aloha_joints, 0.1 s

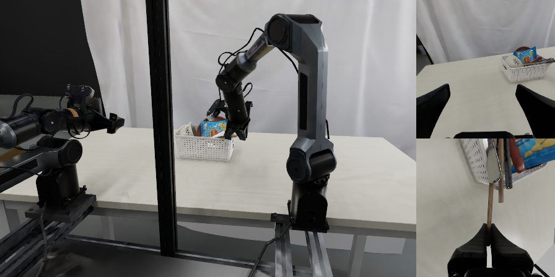R joints 43 98 -59 -33 48 -4, 317 -138 118, 43 -19 -89, 80 -37 46, 4. L joints -11 -1 0 2 19 2, 182 262 194, 96 -18 -22, -20 -98 -9, 100. Camera -616 -167 413, 94 14 -31, 15 -99 0
[-0.193, -0.011, -0.002, 0.039, 0.323, 0.036, 1.00, 0.748, 1.707, -1.037, -0.569, 0.841, -0.076, 0.04]

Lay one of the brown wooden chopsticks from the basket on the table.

[-0.193, -0.011, -0.002, 0.039, 0.323, 0.036, 1.00, 0.703, 1.555, -0.908, -0.556, 0.830, -0.137, 0.00]
